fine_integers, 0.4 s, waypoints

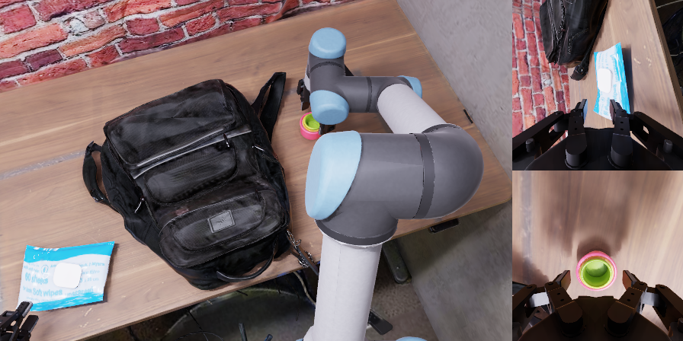R 633 -336 58, 0 0 -100, -99 -17 0, 78. L 353 411 112, 77 -43 -47, -46 13 -88, 35. Camera 14 37 1149, 43 -15 -89, -33 -94 0
63300,-33587,5764,-24010,20223,45,7825,35297,41084,11202,-13031,19608,-12486,3492

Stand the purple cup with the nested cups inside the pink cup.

63362,-33682,8507,-23985,20205,3,7842,35273,41098,11209,-13018,19624,-12462,3474
